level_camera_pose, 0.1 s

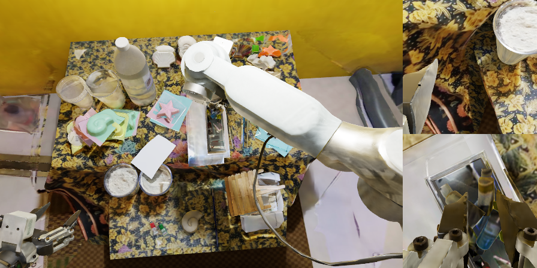R 44 702 369, 12 96 25, 93 -2 -38, 20. L -319 622 55, 13 74 66, 98 0 -20, 74. Camera 858, 0 93 36, 100 0 0
R511675342512596525593498462020 L420655264513574566598500480074

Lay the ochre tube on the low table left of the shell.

R511676342513596525591498459019 L420656264513574566598500481074
